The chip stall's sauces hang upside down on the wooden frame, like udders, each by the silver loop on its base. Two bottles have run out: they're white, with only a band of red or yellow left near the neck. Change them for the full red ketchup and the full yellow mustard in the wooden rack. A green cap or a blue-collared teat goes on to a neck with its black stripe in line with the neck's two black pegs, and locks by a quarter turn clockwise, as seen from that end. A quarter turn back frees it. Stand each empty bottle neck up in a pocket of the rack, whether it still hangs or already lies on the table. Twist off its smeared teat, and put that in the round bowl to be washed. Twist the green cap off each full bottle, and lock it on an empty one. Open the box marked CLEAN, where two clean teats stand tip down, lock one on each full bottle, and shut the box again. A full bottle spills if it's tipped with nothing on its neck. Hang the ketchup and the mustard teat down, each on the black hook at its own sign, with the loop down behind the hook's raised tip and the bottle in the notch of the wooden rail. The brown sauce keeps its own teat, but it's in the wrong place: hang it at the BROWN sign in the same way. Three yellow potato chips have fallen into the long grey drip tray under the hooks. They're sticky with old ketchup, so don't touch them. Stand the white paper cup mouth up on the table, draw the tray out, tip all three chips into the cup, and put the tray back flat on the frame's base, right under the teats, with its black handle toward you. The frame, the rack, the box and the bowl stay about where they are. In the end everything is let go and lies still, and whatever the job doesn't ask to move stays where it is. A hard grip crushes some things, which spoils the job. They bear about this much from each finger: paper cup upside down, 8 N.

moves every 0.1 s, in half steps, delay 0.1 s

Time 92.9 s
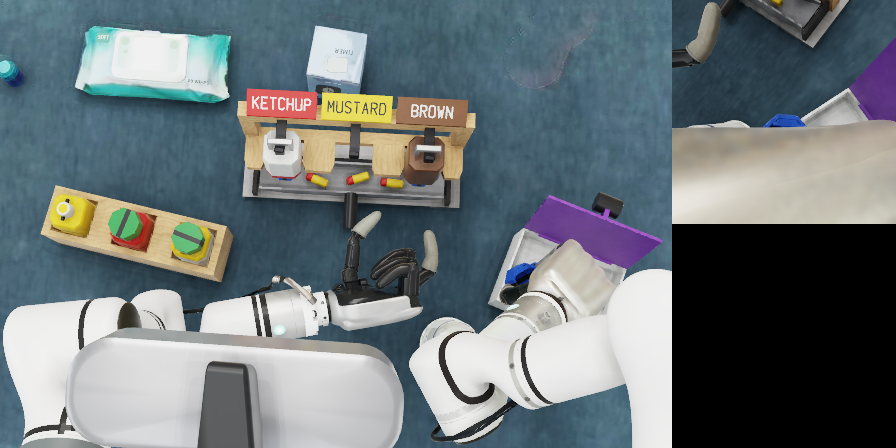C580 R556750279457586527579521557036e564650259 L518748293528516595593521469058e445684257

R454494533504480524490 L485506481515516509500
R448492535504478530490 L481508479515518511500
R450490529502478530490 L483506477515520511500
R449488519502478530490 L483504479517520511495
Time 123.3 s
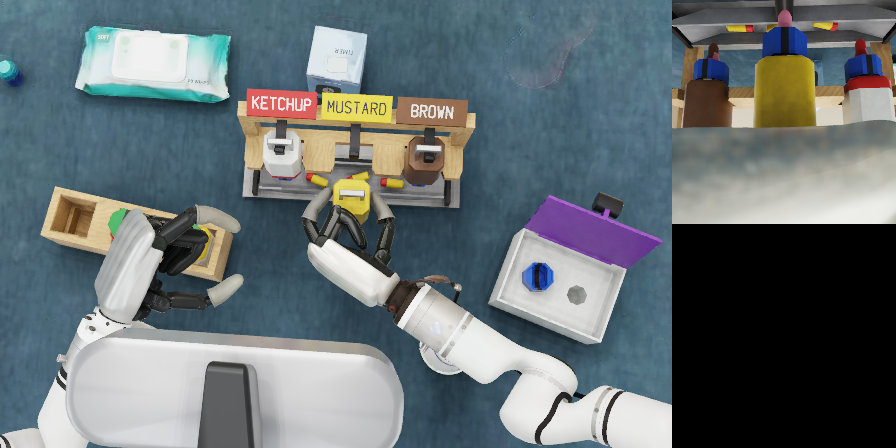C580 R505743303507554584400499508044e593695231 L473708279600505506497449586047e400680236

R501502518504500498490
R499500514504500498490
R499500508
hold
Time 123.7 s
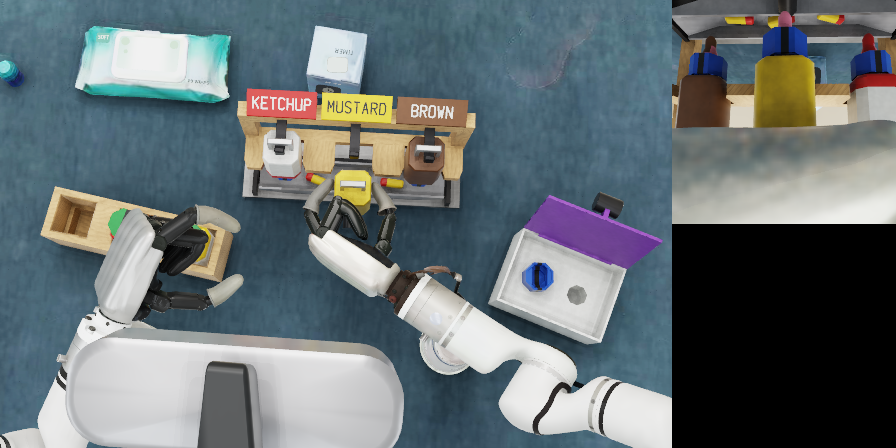C580 R505743306508552585400501508044e591694233 L473708279600505506497449586047e400680236

hold
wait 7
R501500508496500498490
R503500514492502499490
R505496522
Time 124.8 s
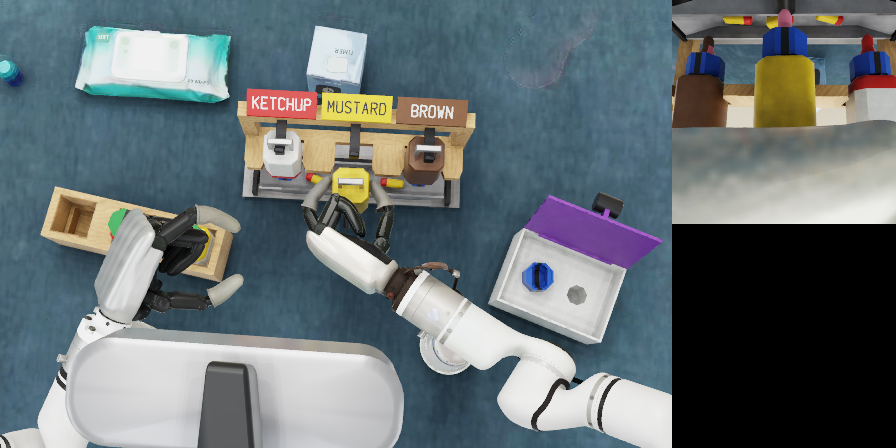C580 R505743307508554584400502509044e591694234 L473708279600505506497449586047e400680236

R503498522
R504494524
R504490524
R504492526
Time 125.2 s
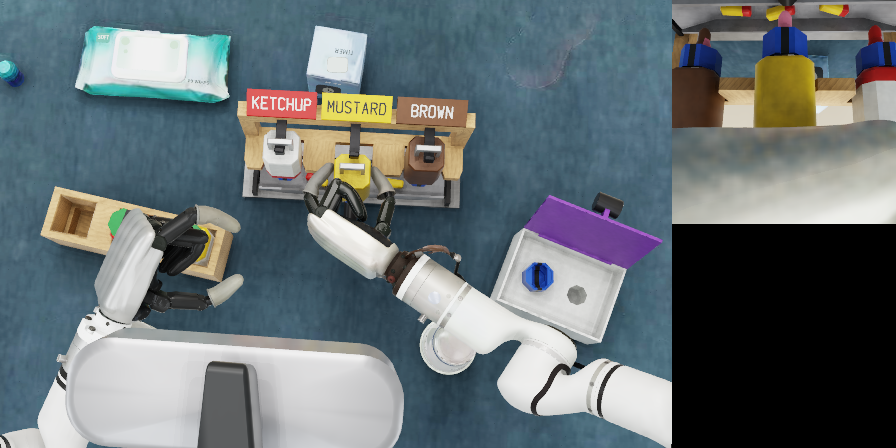C580 R505743311509555583400502509044e590692236 L473708279600505506497449586047e400680236

R504494526
R503496516
R503498514
R501498516
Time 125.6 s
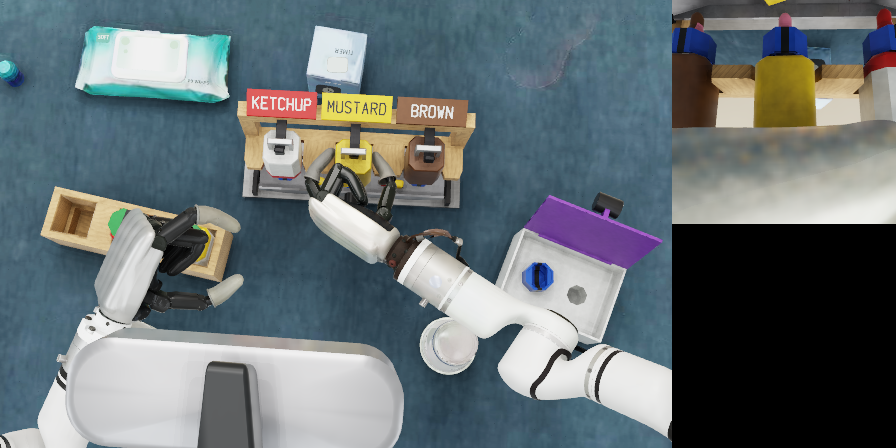C580 R505742315509555583400502509044e589690239 L473708279600505506497449586047e400680236

R501500512
R500506504
R500512500
R500514498
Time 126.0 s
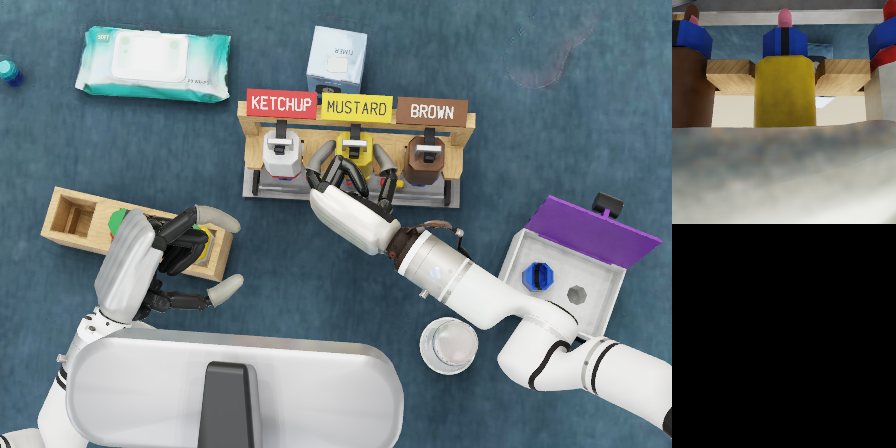C580 R506743317509555583400502510044e587690240 L473708279600505506497449586047e400680236

R500514498
R500508498
R500504498
R500504498
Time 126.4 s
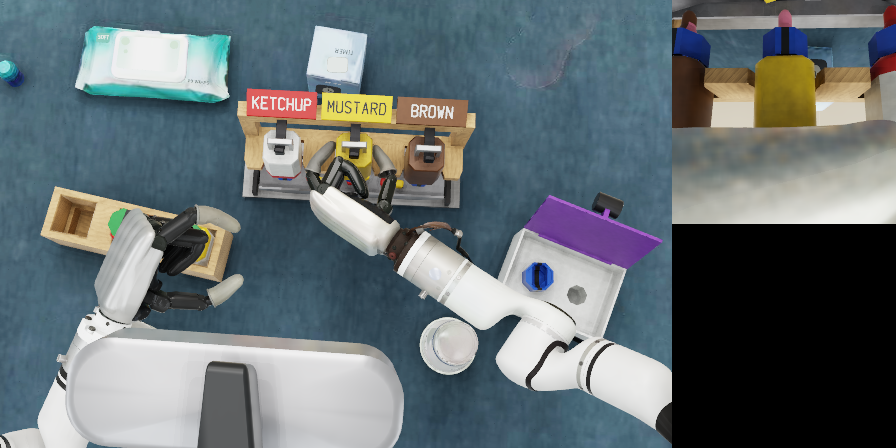C580 R506744318509554583400502510044e586691240 L473708279600505506497449586047e400680236

R500504498
R502504498
R502504498
R502504498
R502504498
R500504498
R500504500
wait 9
R500504498500500500526
R500504498500500500526
R500502498500500500518
R502496502502500500506
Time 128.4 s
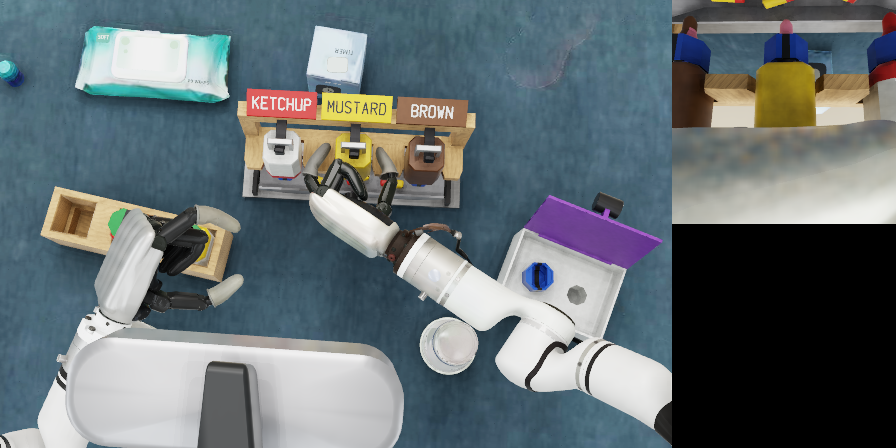C580 R505745317509555583400502509056e586691240 L473708279600505506497449586047e400680236

R502496502
R500496502
R500496502
R499496484
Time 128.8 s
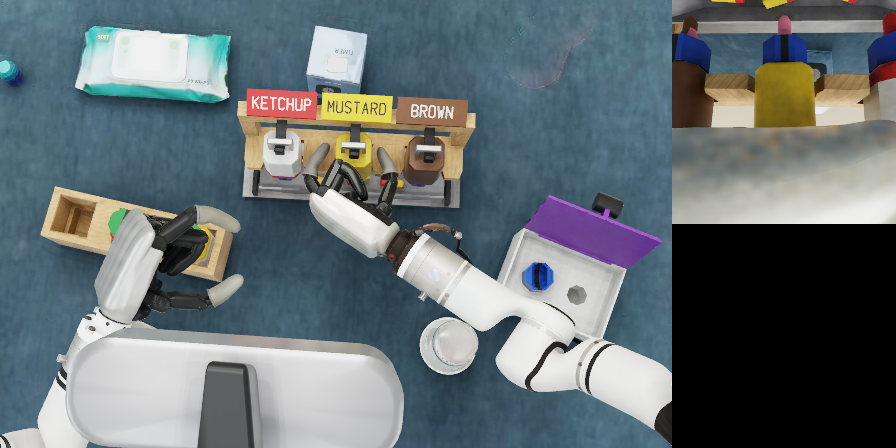C580 R505745317509555583400502509058e586692239 L473708279600505506497449586047e400680236

R498496466
R487500447496500504500
R478500439494500506500
R476500445494500506500
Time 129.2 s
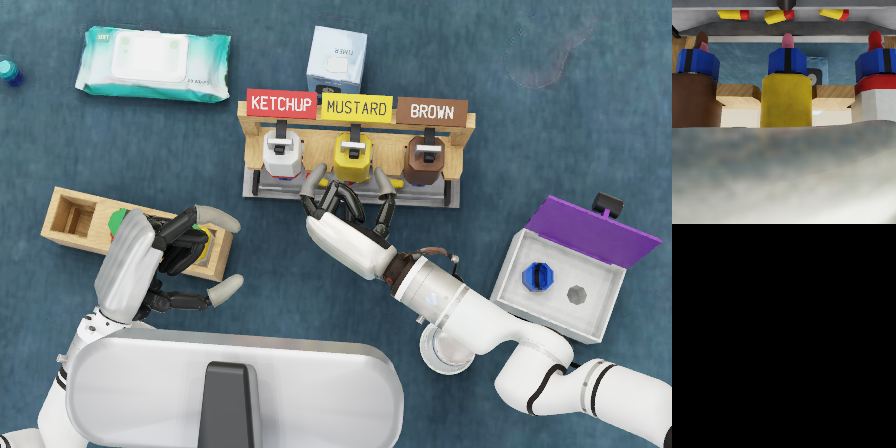C580 R504745309508554584400502509058e589694236 L473708279600505506497449586047e400680236

R458500467496498506500
R439500482498496506500
R437498486500496506500
R440498510506500502500
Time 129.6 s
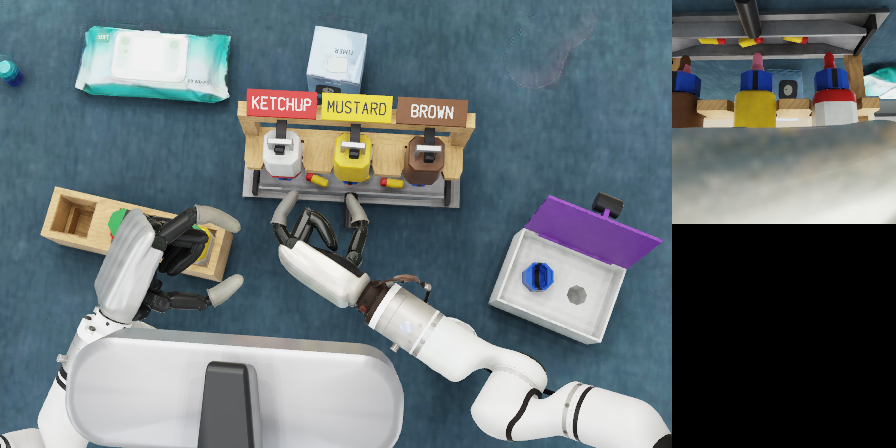C580 R495745302505556583400499506058e586699233 L473708279600505506497449586048e400680236

R442498530510502497500
R446496531510502497500
R469496518
R487496521e478486525
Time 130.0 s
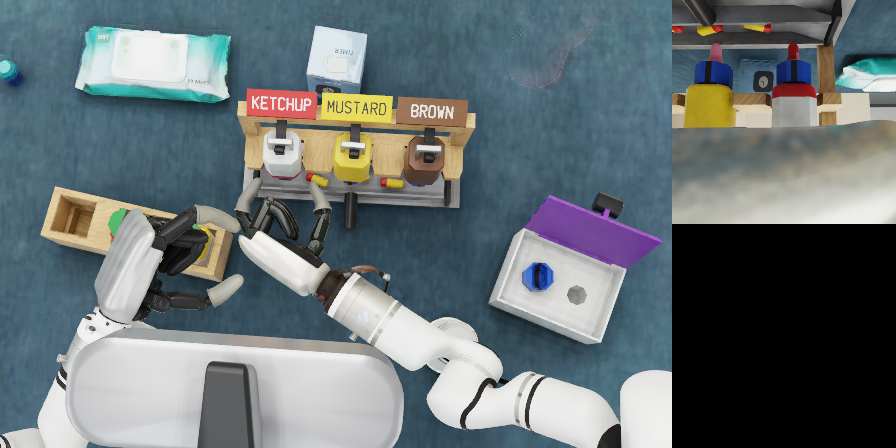C580 R484746306506551586400500507058e576702235 L473708279600505506497449586048e400680236

R496496532e480480531
R498494532
R500494526
R499494516
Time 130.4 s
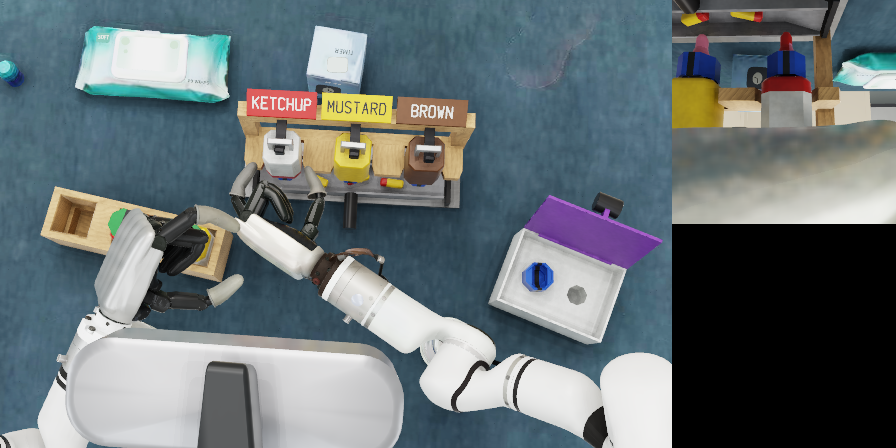C580 R483746311506551586400500507058e572699239 L473708279600505506497449586048e400680236

R499494514
R499496514
R499496516
R499496516e485488515
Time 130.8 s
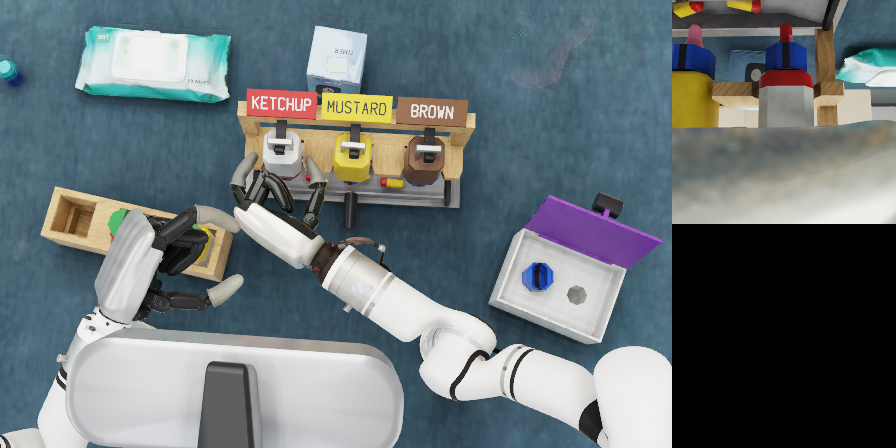C580 R484745315506551586400500508058e570698241 L473708279600505506497449586048e400680236

R499496514e485486517
R499496512
R500496506502502502460
R500496502500502502460
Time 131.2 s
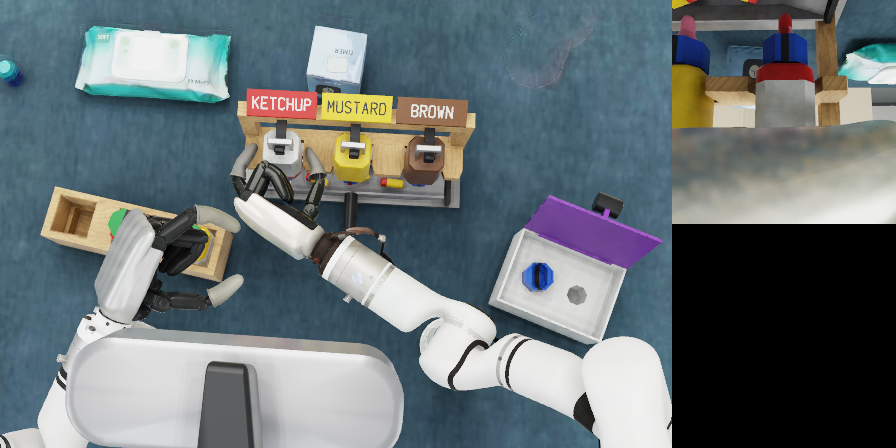C580 R484745317506550586400500508050e568696243 L473708279600505506497449586048e400680236

R498498500500500502462
R498498502500500500462
R498498500500500500462
hold
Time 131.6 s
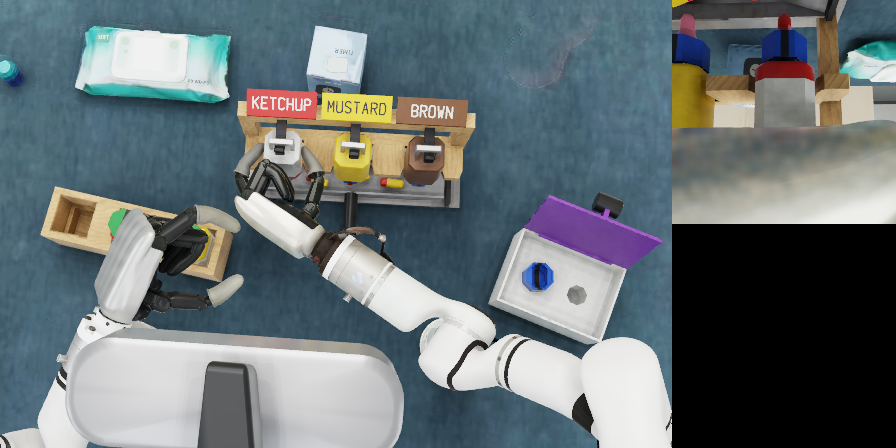C580 R484745317507550586400499508043e568697243 L473708279600505506497449586048e400680236

hold
hold
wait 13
R500490500 L500500496504500504500
R500480500 L500500494506502508500
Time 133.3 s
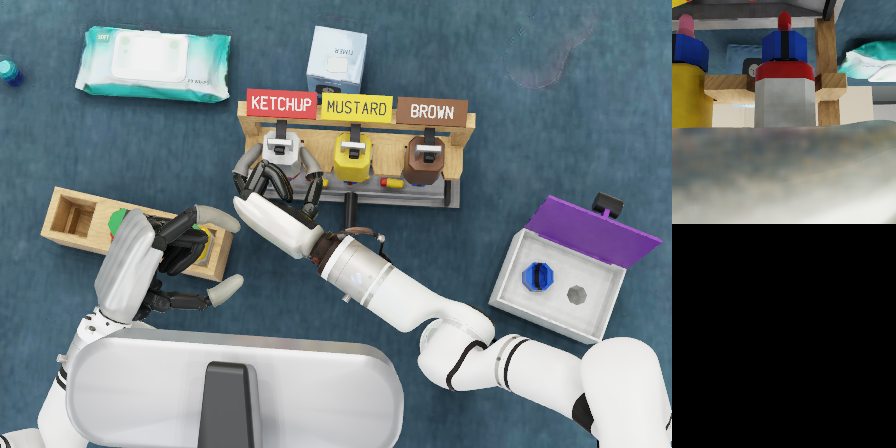C580 R483744317506550586400499508043e569697242 L473708279600505506498448585048e400680236

R501486480 L497502490511504509500
R499498458 L497504488515504513500
R500504442492498504490 L499504484517506515500
R502504436485498511490 L499502482517506515500
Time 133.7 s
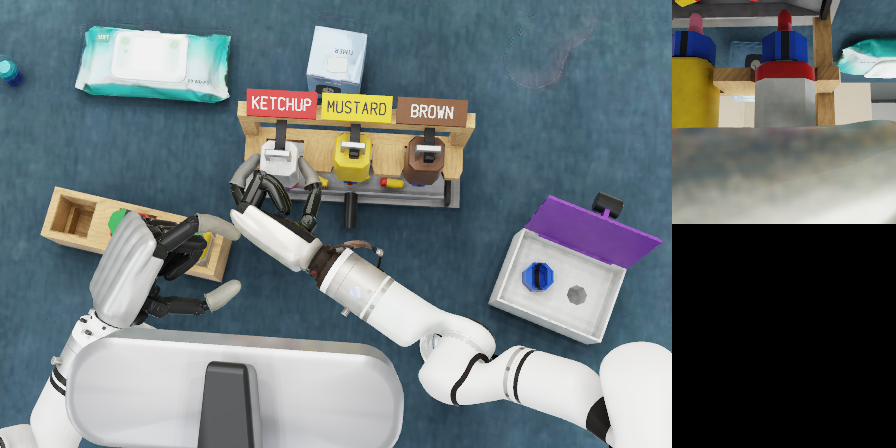C580 R483742311506550586400499508043e573697241 L473709277599513504504441581048e400680236

R505502460477496515490e526484504 L499502482519506517500
R509502481471494520490e521466523 L499504482519506517500
R514492497473494520490 L499504482519506517500e489494489
R510494493473494520490 L499502480519506517500e487492487
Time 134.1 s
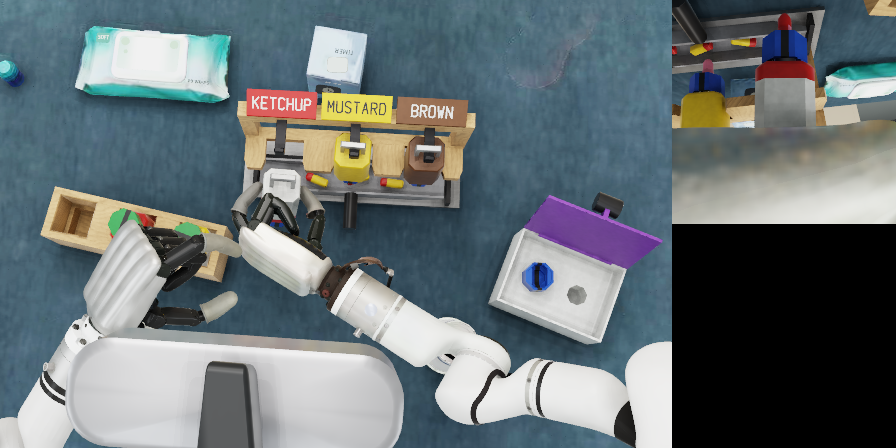C580 R484742304495566575401487506043e578694242 L472709273597525503515432571048e399679235

R510494493473496520490 L499504482517506517500
R510496493471498520490 L499504484517506517500
R510498493471500518490 L499502482519506517500
R510498493471500518490 L499502482519508517500
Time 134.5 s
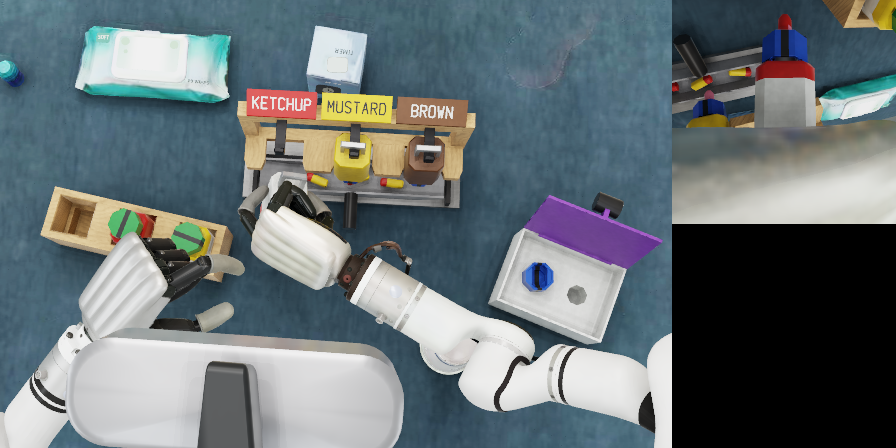C580 R486742303482580557404472509043e582689244 L472710270593537504527425561048e397677234

R510500495469500518490 L499502482519508517500
R510500497469500518490 L499502482519506517500e487488491
R508500496469502518490 L501502480517506517500e487486489
R510500495471502516490 L499504482517506517500
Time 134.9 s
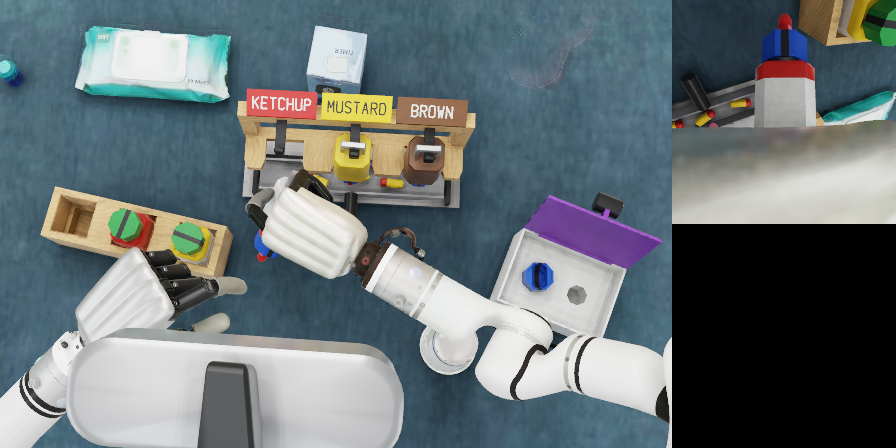C580 R487742301470588536409462518043e584684246 L472711266588547506539422548048e396674234

R510500493469502516490 L499504482519508517500
R507498492469502516490 L499504482519508517500
R505496490469500518490 L499504482519506517500
R505494488469500518490 L499504482517506517500
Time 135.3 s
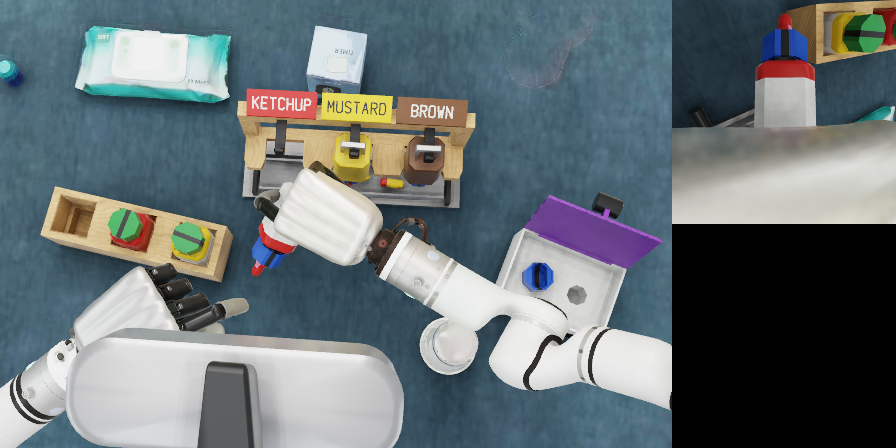C580 R488741299458590514415456530043e586681247 L471711263582557510551421535048e395671233

R505492488471500514490 L501504482515506515500
R503492484469500516490 L501502484515506515500
R501492480467498516490 L501502486513506511500
R501490480469498516490 L499502488511506509500
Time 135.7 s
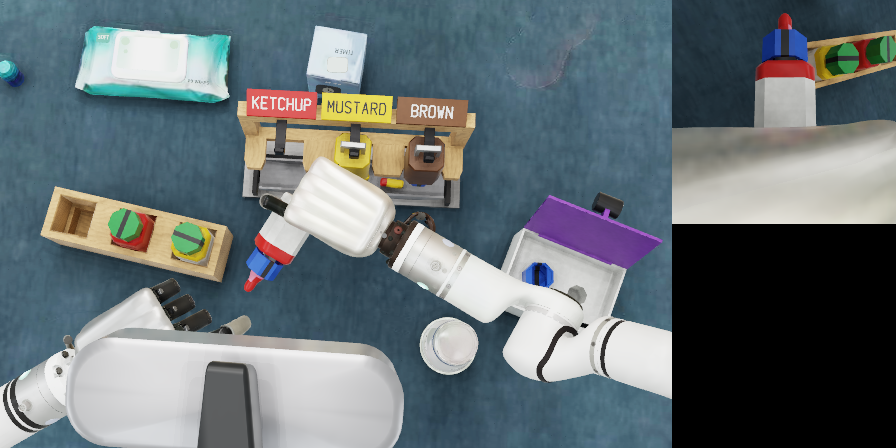C580 R488739296446584492422453541043e587677248 L471712260575564514560424524048e394668233

R499486480471498516490 L499502492504502506500
R498486476469498516490
R496484474469496514490
R496482472467496516490
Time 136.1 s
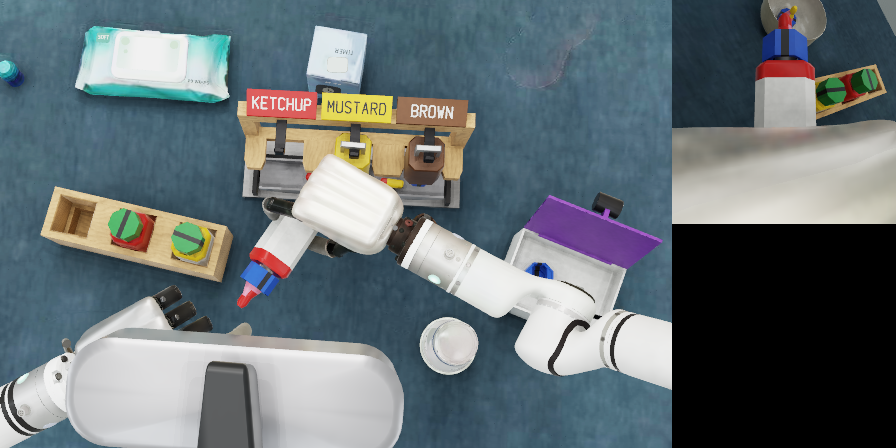C580 R488736291436571472427455552043e587674249 L471712259573566515563425521048e394666234

R494482472469496516490
R496486472471496514490
R497492482483498509490
R499494488486498507490
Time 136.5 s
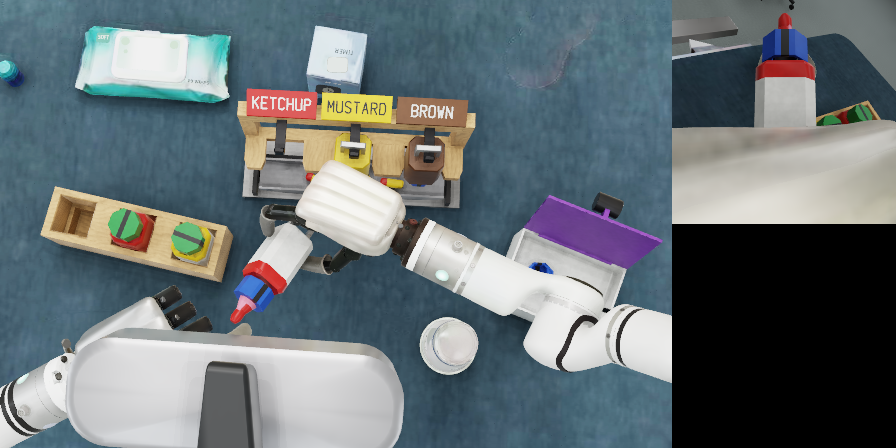C580 R486732286430555456431460560043e587672250 L471712259573566515563425521048e394666234

R497492484483498509490
R499494486486498507490
R499494488488498507490
R499496492492500503490
